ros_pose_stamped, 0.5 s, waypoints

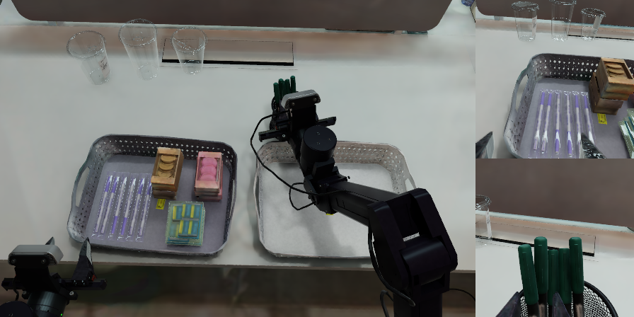R 580 -98 125, 96 27 -10, 28 -96 0, 21. L 230 303 160, 97 0 -25, 1 -100 6, 61. Camera 16 5 870, 49 0 -87, 3 -100 1
right_pose: {position: {x: 0.5796, y: -0.0984, z: 0.1251}, orientation: {x: -0.736, y: -0.102, z: -0.663, w: 0.095}}
right_gripper: {position: 0.0207}
left_pose: {position: {x: 0.2298, y: 0.3029, z: 0.1596}, orientation: {x: 0.789, y: 0.023, z: 0.614, w: 0.021}}
left_gripper: {position: 0.0615}

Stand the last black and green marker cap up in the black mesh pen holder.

right_pose: {position: {x: 0.5197, y: -0.1185, z: 0.1716}, orientation: {x: -0.736, y: -0.104, z: -0.662, w: 0.093}}
right_gripper: {position: 0.0762}
left_pose: {position: {x: 0.2298, y: 0.3028, z: 0.1597}, orientation: {x: 0.788, y: 0.023, z: 0.614, w: 0.019}}
left_gripper: {position: 0.0624}
